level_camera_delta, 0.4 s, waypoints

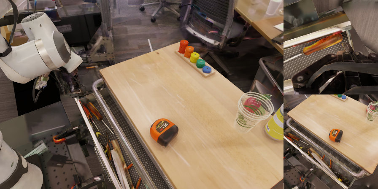R -253 619 572, 17 98 3, -19 0 98, 0. Camera 595, 0 74 67, 100 0 0

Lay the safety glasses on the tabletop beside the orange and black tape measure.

R542467460493479515540
